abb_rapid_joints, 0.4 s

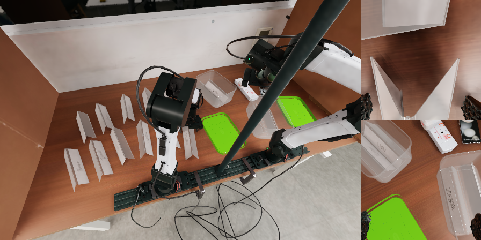R joints 40 66 77 -85 37 65, 221 -197 282, 55 -31 -77, -49 -87 0, 90. L joints -36 105 59 -44 -1 -25, 245 73 13, 0 0 -100, -18 -98 0, 77. Camera -168 234 667, 59 -16 -79, -26 -96 0
T_ROB_R: MoveAbsJ [39.9,66.2,77.1,-85.5,37.1,64.6], vmax, fine, tool0;
T_ROB_R: g_MoveTo 89.5;
T_ROB_L: MoveAbsJ [-35.7,105.5,58.9,-43.7,-0.6,-25.0], vmax, fine, tool0;
T_ROB_L: g_MoveTo 76.8;

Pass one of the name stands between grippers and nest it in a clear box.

T_ROB_R: MoveAbsJ [39.9,66.2,77.1,-85.5,37.0,64.6], vmax, fine, tool0;
T_ROB_R: g_MoveTo 89.6;
T_ROB_L: MoveAbsJ [-35.4,105.3,57.3,-43.1,-0.9,-24.8], vmax, fine, tool0;
T_ROB_L: g_MoveTo 66.2;
